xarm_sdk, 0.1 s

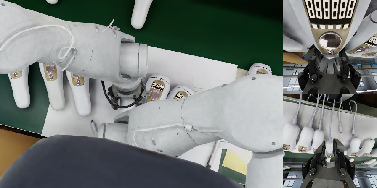R 220 40 80, 13 4 -99, -19 98 1, 24. L 304 59 48, -25 -5 -97, 22 -98 -1, 55. Camera 190 -10 974, 16 4 -99, 24 -97 0
right.set_servo_cartesian([219.5, 40.0, 80.3, 179.3, 7.4, -169.3])
right.set_gripper_position(168)
left.set_servo_cartesian([303.5, 59.1, 47.9, -179.4, 14.6, 12.6])
left.set_gripper_position(388)

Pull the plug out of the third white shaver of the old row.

right.set_servo_cartesian([217.4, 44.0, 74.1, 180.2, 6.8, -169.2])
right.set_gripper_position(169)
left.set_servo_cartesian([303.3, 58.1, 48.2, -179.7, 14.8, 12.7])
left.set_gripper_position(284)
